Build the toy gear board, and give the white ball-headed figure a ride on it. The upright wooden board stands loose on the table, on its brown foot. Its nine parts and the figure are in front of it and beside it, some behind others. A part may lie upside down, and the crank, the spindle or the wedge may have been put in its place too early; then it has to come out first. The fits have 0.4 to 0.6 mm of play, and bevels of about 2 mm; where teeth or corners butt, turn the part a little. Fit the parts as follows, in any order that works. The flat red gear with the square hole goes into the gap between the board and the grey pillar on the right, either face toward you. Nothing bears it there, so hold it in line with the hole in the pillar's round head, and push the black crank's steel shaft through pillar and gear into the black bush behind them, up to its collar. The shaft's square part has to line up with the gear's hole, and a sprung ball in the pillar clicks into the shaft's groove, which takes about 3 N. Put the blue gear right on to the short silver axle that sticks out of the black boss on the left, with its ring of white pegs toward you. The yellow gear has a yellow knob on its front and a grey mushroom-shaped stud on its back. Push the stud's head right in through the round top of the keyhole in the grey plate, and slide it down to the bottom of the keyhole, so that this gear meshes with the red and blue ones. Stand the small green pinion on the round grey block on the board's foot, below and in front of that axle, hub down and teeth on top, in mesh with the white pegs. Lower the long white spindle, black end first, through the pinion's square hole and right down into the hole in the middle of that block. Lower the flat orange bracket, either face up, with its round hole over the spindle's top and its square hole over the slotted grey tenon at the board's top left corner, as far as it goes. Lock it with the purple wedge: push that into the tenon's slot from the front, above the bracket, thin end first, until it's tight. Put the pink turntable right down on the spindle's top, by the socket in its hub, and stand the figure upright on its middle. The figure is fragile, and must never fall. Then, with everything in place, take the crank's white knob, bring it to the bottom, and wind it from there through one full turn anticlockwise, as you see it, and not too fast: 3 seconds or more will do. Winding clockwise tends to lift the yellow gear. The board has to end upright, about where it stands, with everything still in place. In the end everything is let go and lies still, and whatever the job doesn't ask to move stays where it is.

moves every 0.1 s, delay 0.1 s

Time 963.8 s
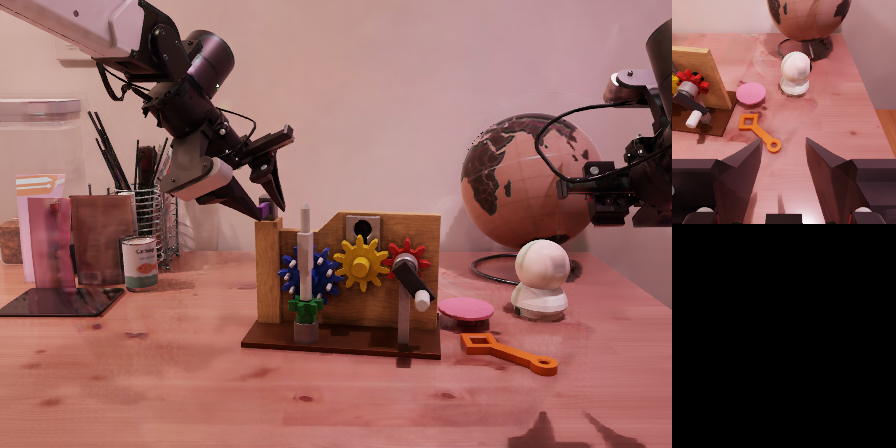C514 R568537397500557582400501499038 L480543434553576538585455471035

L490498504496498478500
L490498505496498479500
L490497505496498479500
L490499505495498478500
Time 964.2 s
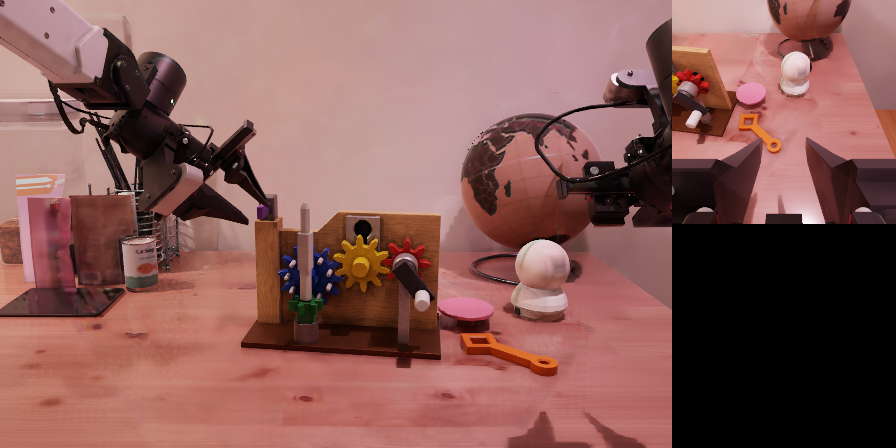C514 R568537397500557582400501499038 L475543436570562536571434477036

L490501505495498478505
L490500506495498478505
L491499507495498478500
L491499507495498478500
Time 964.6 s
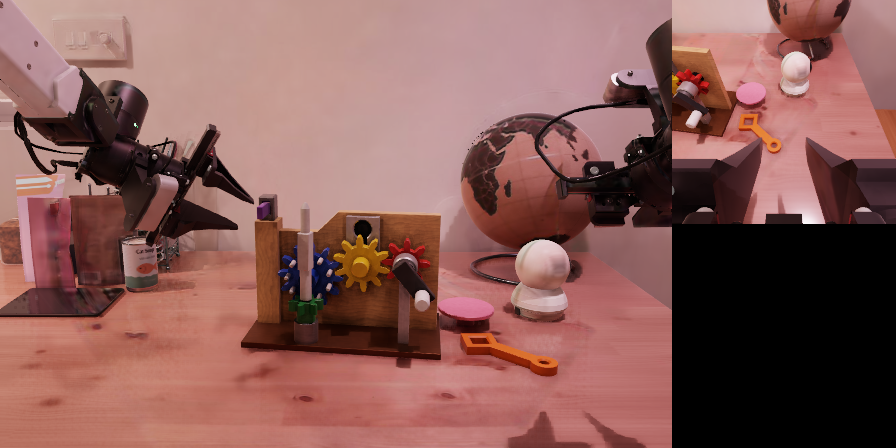C514 R568537397500557582400501499038 L471544439583544535552416484040

L492500507495498478500
L493499506495499480500
L496498504496499486500
L497498503497499487500
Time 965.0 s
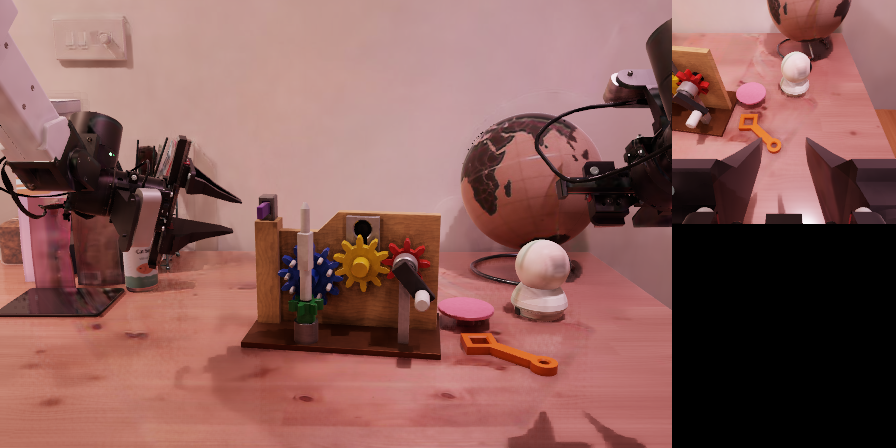C514 R568537397500557582400501499038 L468545442590525536530405490041

L497500503496499486500
L496501503496499486500
L499498504496499485500
L502498505495499483500
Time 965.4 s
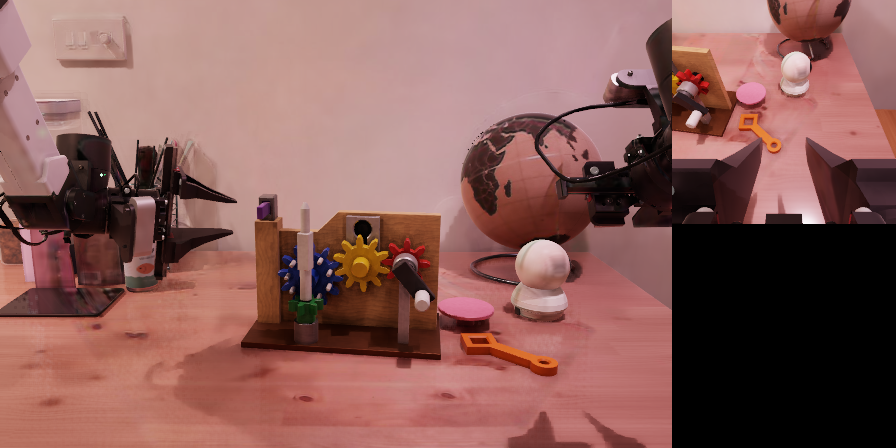C514 R568537397500557582400501499038 L467546444592512537515401494041

L502498503496499486500
L502496500498499492500
L501496499498499497500
hold
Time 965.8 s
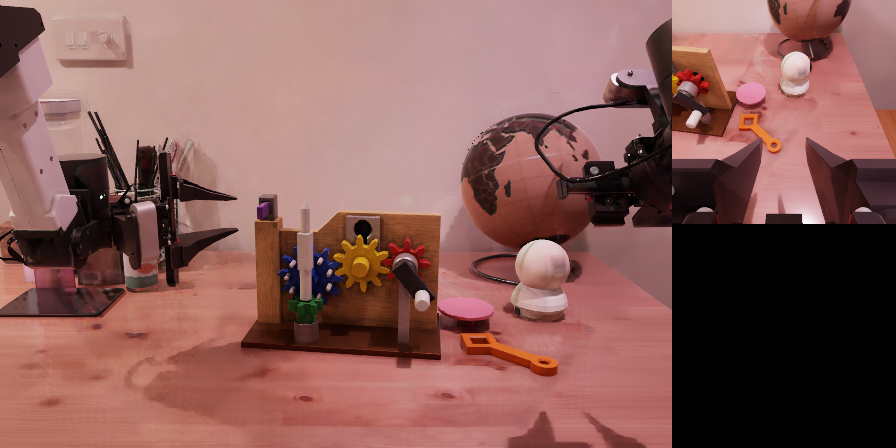C514 R568537397500557582400501499038 L467545445593500537501400497041

hold
hold
hold
hold
